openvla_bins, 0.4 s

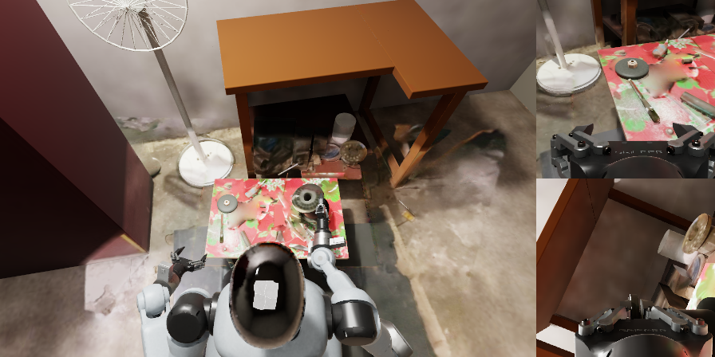R 241 78 1306, 7 -83 55, 41 53 75, 12. L -302 300 1216, 25 -32 91, 96 22 -18, 102. Camera 1293, -2 -55 -83

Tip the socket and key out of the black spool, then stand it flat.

165 146 149 134 72 164 0 128 128 128 128 128 128 255
